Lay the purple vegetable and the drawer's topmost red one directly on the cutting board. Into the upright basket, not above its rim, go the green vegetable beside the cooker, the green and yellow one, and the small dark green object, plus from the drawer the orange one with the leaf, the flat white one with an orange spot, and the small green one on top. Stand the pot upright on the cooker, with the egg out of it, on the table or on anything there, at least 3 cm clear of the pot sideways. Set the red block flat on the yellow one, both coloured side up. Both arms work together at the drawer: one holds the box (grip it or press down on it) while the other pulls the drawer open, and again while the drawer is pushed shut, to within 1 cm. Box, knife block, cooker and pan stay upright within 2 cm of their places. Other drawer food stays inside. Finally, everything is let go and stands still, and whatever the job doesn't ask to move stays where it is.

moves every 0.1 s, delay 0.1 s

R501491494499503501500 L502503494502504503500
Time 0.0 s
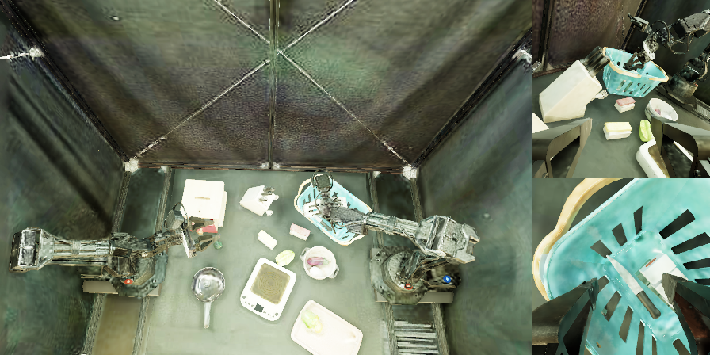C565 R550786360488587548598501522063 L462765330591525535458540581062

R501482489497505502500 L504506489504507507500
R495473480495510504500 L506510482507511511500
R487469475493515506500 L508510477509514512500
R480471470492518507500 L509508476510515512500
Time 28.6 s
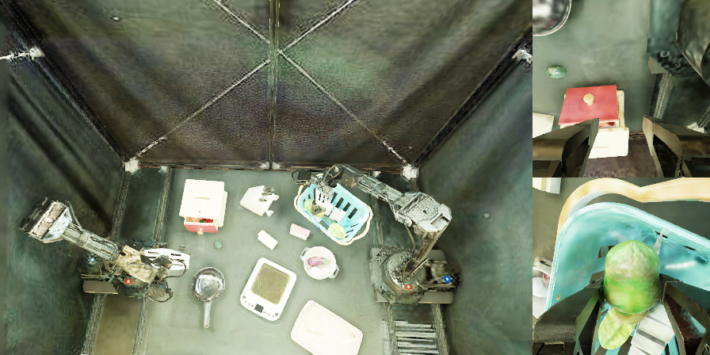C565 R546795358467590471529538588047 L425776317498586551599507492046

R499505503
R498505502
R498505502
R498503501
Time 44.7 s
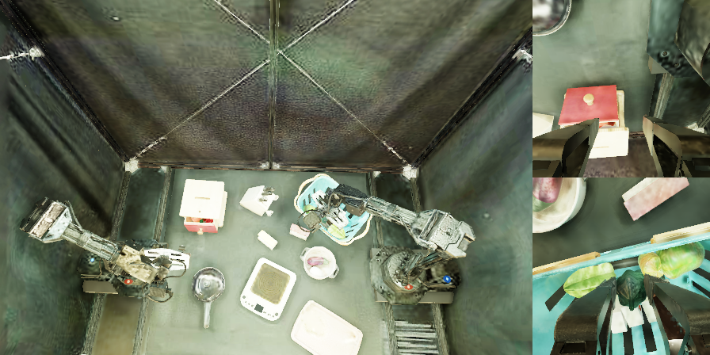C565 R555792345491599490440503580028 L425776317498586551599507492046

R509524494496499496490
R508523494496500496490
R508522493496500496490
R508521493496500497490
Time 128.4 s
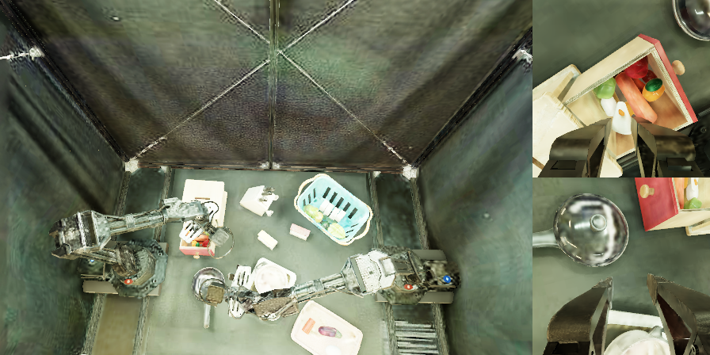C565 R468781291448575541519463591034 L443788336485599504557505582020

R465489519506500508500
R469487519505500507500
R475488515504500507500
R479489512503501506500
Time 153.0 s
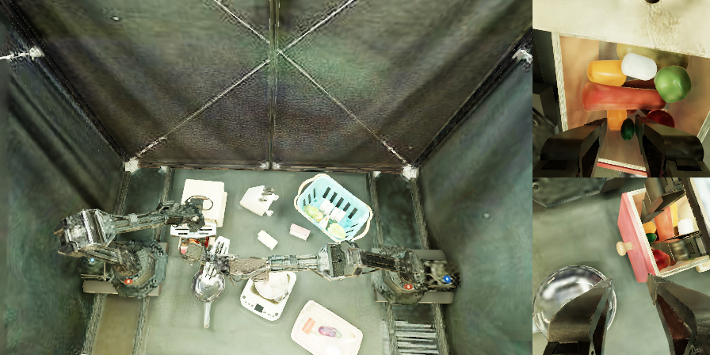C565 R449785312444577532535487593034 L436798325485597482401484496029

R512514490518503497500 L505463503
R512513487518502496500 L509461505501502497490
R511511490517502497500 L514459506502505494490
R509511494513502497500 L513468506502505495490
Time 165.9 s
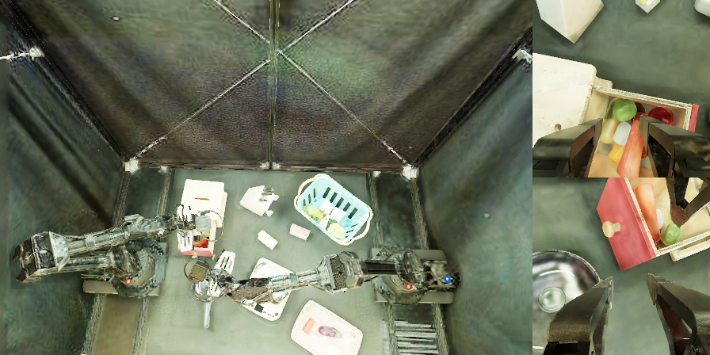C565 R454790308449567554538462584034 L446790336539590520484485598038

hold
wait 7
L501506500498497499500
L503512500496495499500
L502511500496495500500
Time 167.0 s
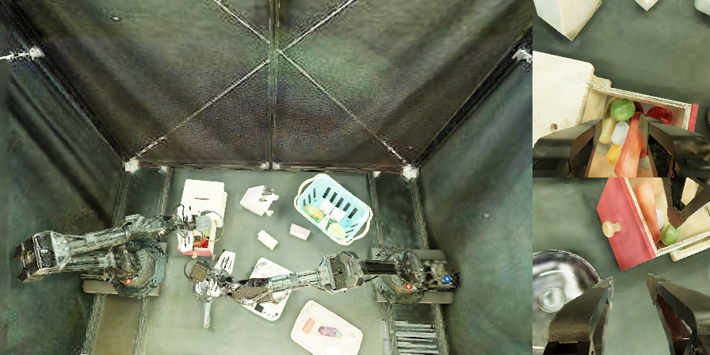C565 R454790308449567554538462584034 L446792335539590519483487598038

L503510501497496500500
L504510501498497500500
L504510501499497499500
L503509501
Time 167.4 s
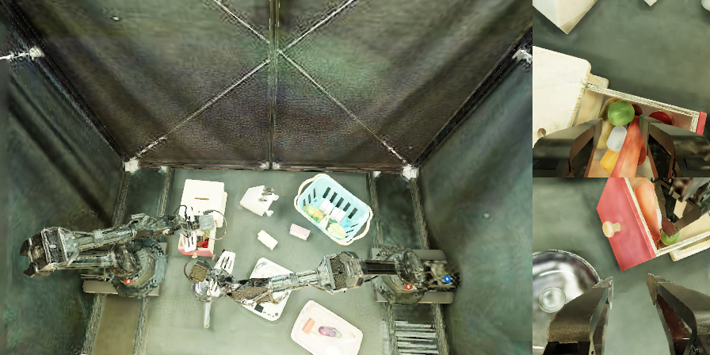C565 R454790308449567554538462584034 L447796336537591518479490597038

L504508501
L504508500
L504508501
L503505500
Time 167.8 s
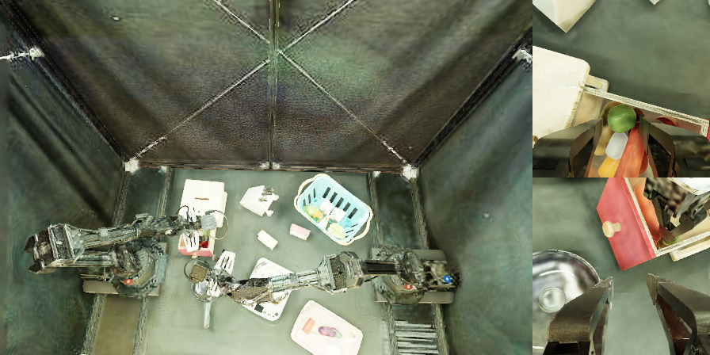C565 R454790308449567554538462584034 L448799337537591518478490597038

L502503499
L501501498
hold
hold
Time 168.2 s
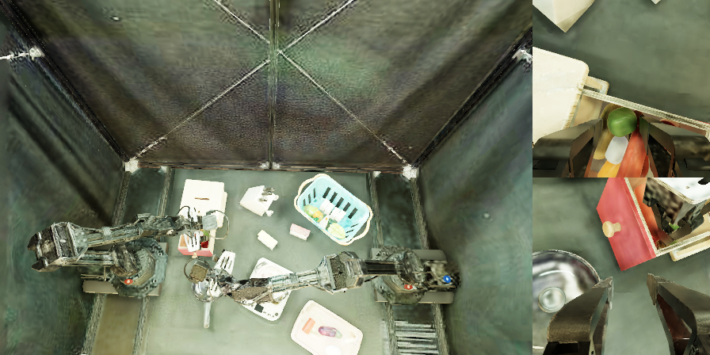C565 R454790308449567554538462584034 L449799337537591518478490597038

hold
hold
L500500499500500500461
L500500499500500500461
L501499500500501500468
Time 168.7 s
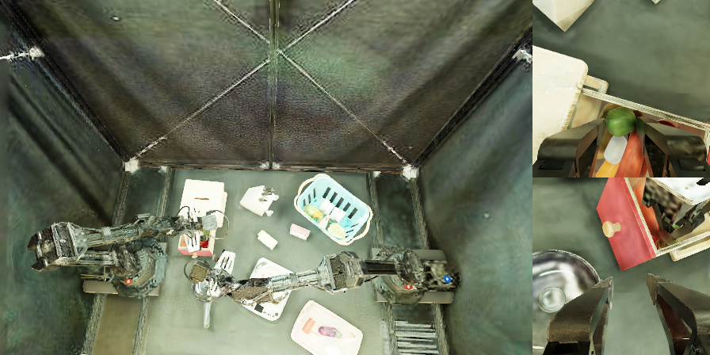C565 R454790308449567554538462584034 L449800337537591518477490597032

L501499500500501500468
L500500500500501500468
hold
hold
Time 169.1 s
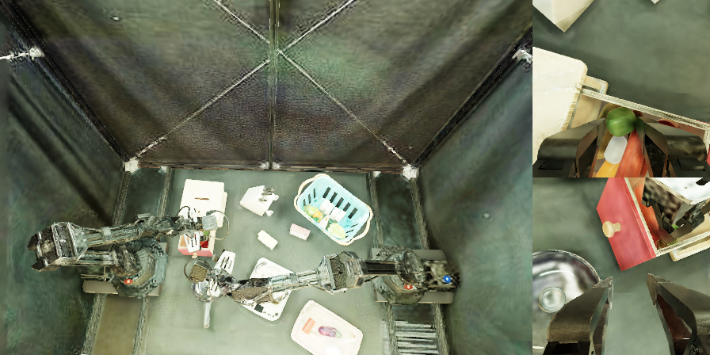C565 R454790308449567554538462584034 L449800337538591518478490597032

hold
hold
L495489498
L491478496
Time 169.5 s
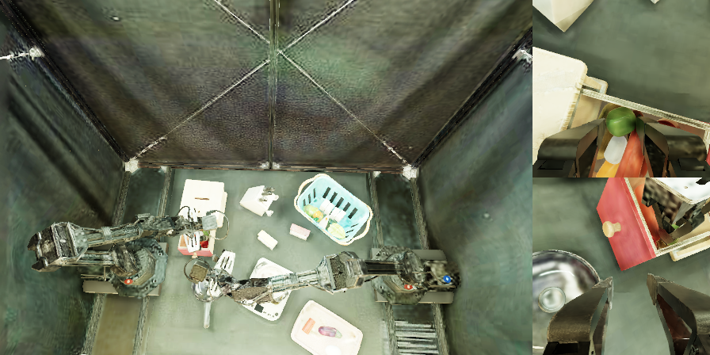C565 R454790308449567554538462584034 L448799336538591517478490597032

L490468495500499499490
L492463496
L510455499499497497490
L527449501499496496490
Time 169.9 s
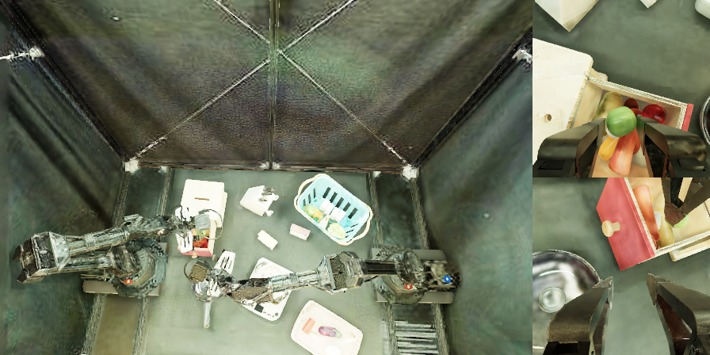C565 R454790308449567554538462584034 L445787334538591516476492597032

L538457503499497496490
L541468504499498496490
L541476506499498496490
L530483505500498497490
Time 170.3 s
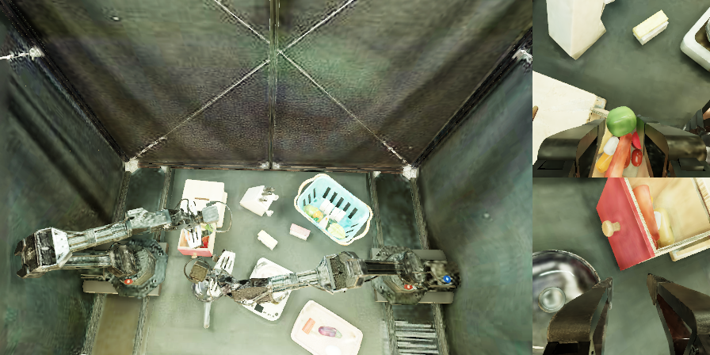C565 R454790308449567554538462584034 L458776334541590516472496596032

L531485505500498497490
L537485506499498497490
L543483507499498496490
L533486505500498497490
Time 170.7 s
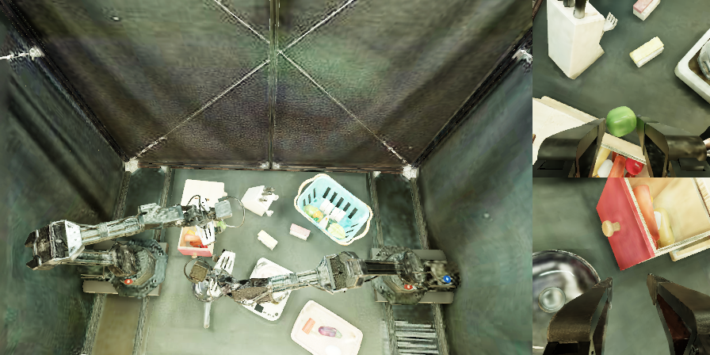C565 R454790308449567554538462584034 L469772336543589515470499595032

L533487505500498496490
L538487506500498496490
L544486507499498495490
L534488506500499496490
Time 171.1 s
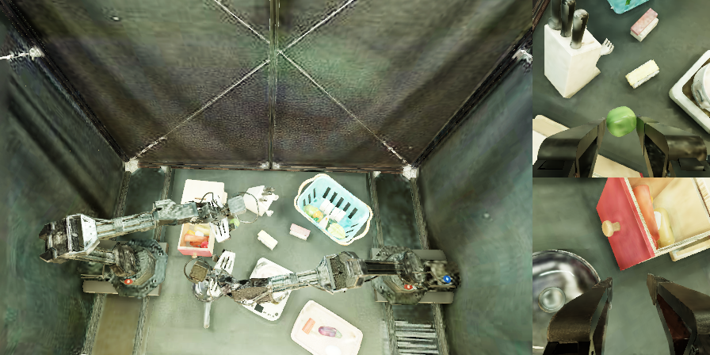C565 R454790308449567554538462584034 L480770337545588514467501594032

L534489506500498496490
L539487506500497495490
L545487507499497495490
L534488505500498496490
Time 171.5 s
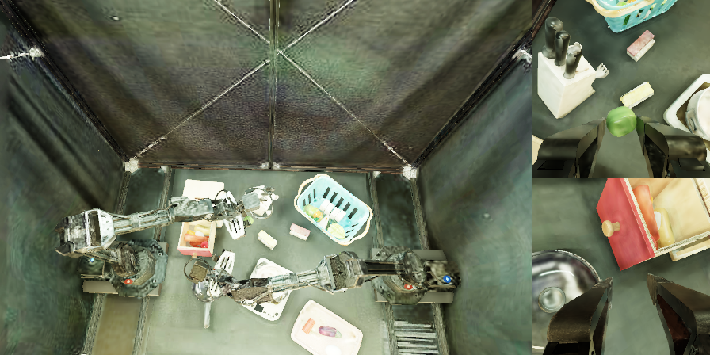C565 R454790308449567554538462584034 L492768339547587514464504593032

L534489506500498496490
L538489506500498496490
L544487507499498495490
L534489505500499495490
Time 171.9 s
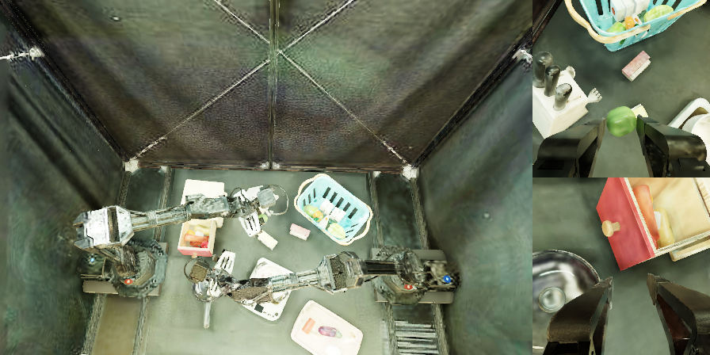C565 R454790308449567554538462584034 L504768340548586513462507592032

L534489506500498495490
L539489506499497495490
L544488507499497494490
L533489504500499495490
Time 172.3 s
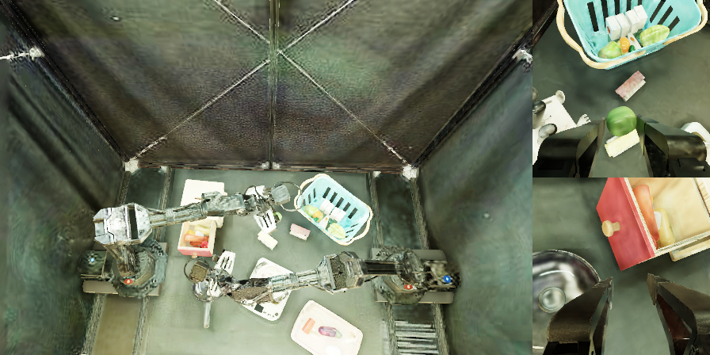C565 R454790308449567554538462584034 L516768342551585513460510591032

L533489505500498495490
L538490506499498495490
L544491507499498494490
L533490505500498495490
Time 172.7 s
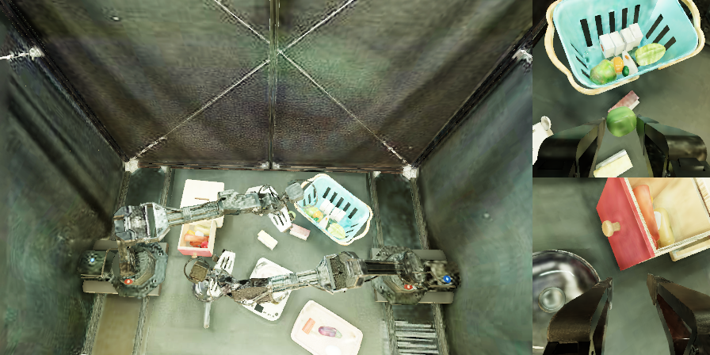C565 R454790308449567554538462584034 L528769344553584512458513590032

L533490505500498495490
L537491506499498495490
L542493506499498494490
L531490505500498495490
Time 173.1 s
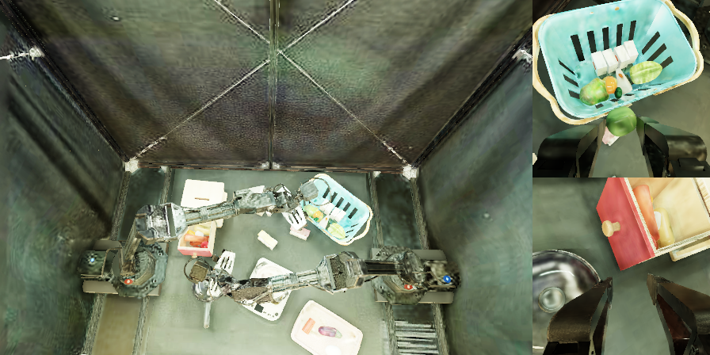C565 R454790308449567554538462584034 L540772346554583511456516588032

L530493504500498495490
L534497505500498494490
L538501506499498493490
L528495504500498494490
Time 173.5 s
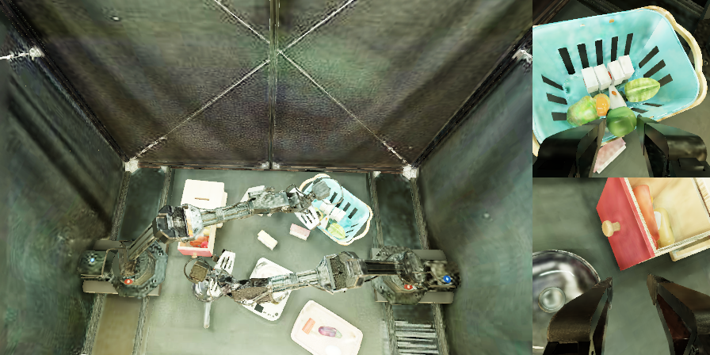C565 R454790308449567554538462584034 L551778347556582511455519587032

L520497504500498494490
L516500503500498495490
L516501503501499494490
L513496502501499494490
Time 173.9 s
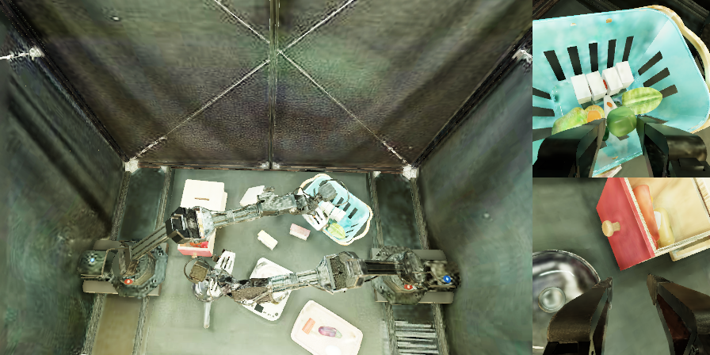C565 R454790308449567554538461584034 L556785348557582511453521586032

L511492502501499495490
L509489502501500495490
L508489501502500495490
L507488502502500495490
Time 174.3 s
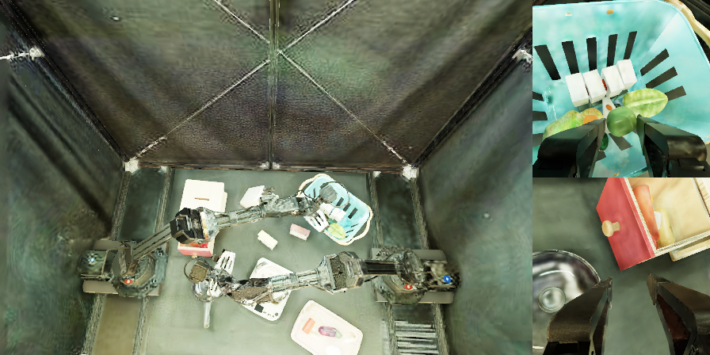C565 R454790308449567554538461584034 L558789348558581510453523585032

L505490502502500497490
L504492500
L504492501502500497490
L505488502502500496490
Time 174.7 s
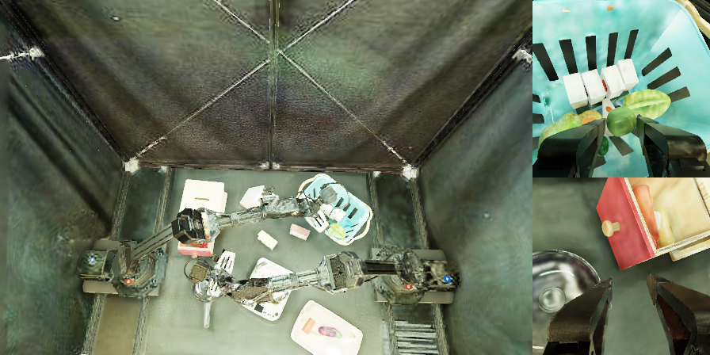C565 R454790308449567554538461584034 L558791348558581511453523585032

L504487501501500497490
L503486501
L502486501
L503484501502500497490
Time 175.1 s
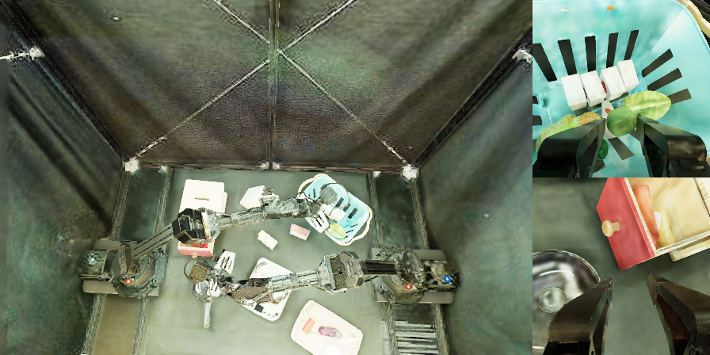C565 R454790308449567554538461584034 L559792348559580511453523585032

L503484502502500497490
L502485501
L502486500501500498514
L502486500501500498511
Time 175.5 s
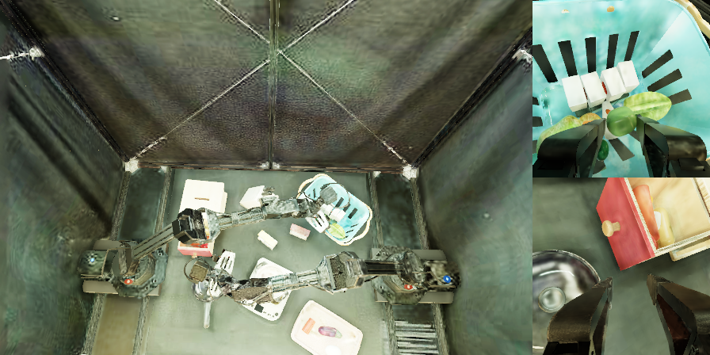C565 R454790308449567554538461584034 L559792348559580511453523585032

L502488501501500498509
L502489499
L502492500
L501495501
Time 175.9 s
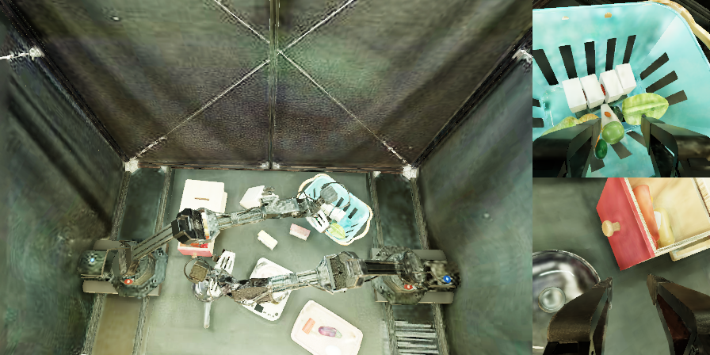C565 R454790308449567554538461584034 L559790348560579512453522586042

L501497501
L501497501
L500500501
hold
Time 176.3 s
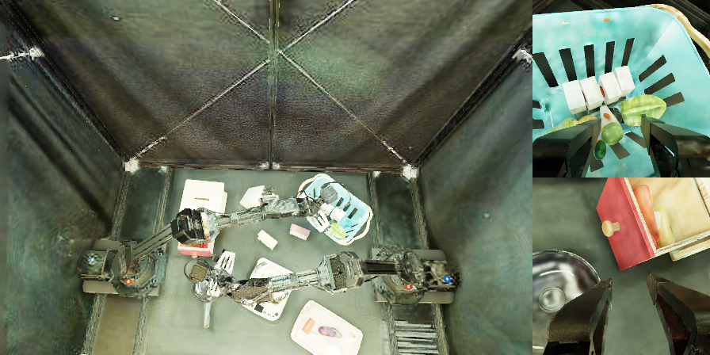C565 R454790308449567554538462584034 L559789348560579512454522586042

hold
hold
L499502499
hold
hold
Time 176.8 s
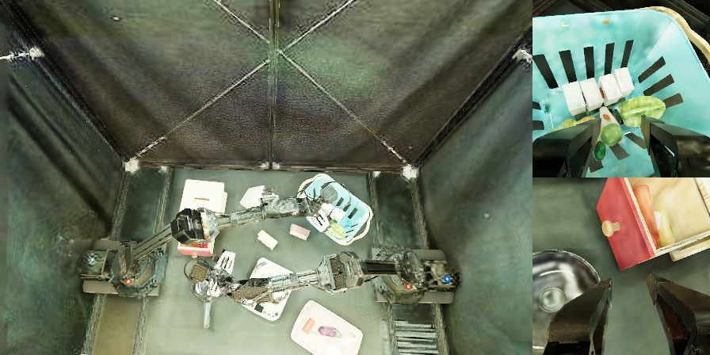C565 R454790308449567554538462584034 L560788348561579512454523586042

L499503500
L499504499
L499503500
L499503500
L499502500
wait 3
L495489500
L491476498
L489462499500499501500
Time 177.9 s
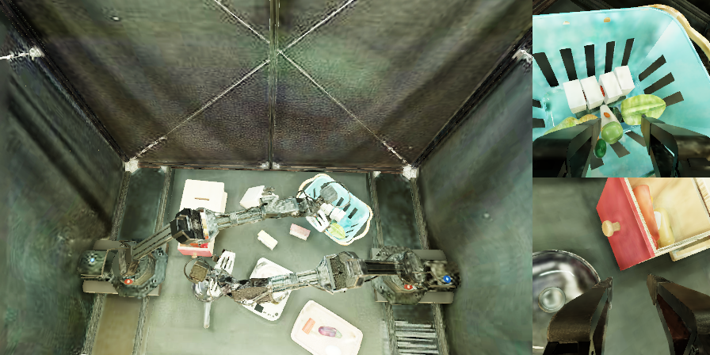C565 R454790308449567554538462584034 L558786348560579512454522586042

L488457500499498502500
L488457501499498503500
L483457502500498502500
L478458504500497502500
